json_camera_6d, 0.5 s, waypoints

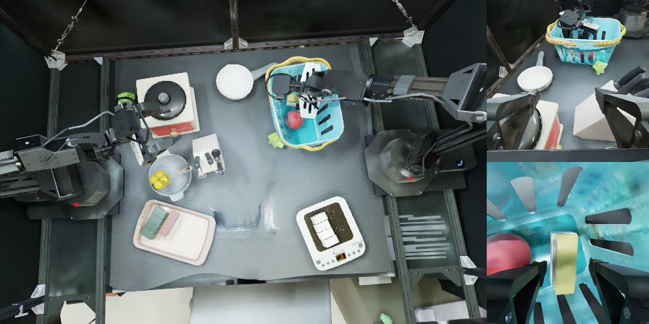R 173 -200 916, -15 -6 99, 10 -99 -4, 46. L -178 -93 742, 83 -30 46, 39 91 -11, 64. Camera 908, -1 -20 -98
{"right": {"position": [0.173, -0.200, 0.916], "rotation": [-0.983, -0.091, -0.159, 0.099, -0.994, -0.043], "gripper": 0.046}, "left": {"position": [-0.178, -0.093, 0.742], "rotation": [0.389, -0.274, -0.880, 0.393, 0.913, -0.110], "gripper": 0.064}}

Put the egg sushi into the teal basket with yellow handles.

{"right": {"position": [0.174, -0.206, 0.880], "rotation": [-0.983, -0.088, -0.161, 0.095, -0.995, -0.036], "gripper": 0.046}, "left": {"position": [-0.177, -0.093, 0.742], "rotation": [0.388, -0.273, -0.880, 0.392, 0.913, -0.110], "gripper": 0.064}}
